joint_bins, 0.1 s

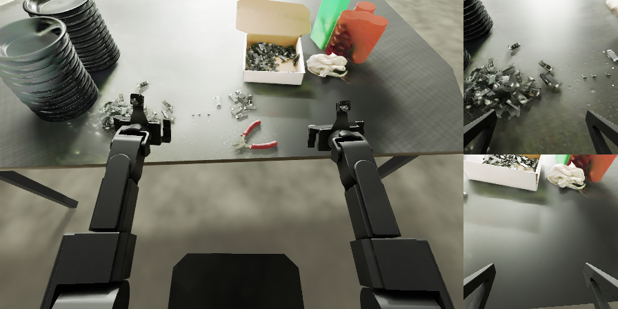R joints -5 9 0 -87 -1 1 34, 607 -272 115, 85 -7 -52, 0 -99 15, 99. L joints 7 -9 1 87 1 -1 -34, 617 275 127, 86 8 -50, 1 -99 -14, 99. Torso joints 20. Base. Camera 217 25 622, 50 0 -87, 0 -100 0

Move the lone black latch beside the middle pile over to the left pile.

128 128 128 128 128 128 128 253 128 128 128 128 128 128 128 253 128 132 127 128
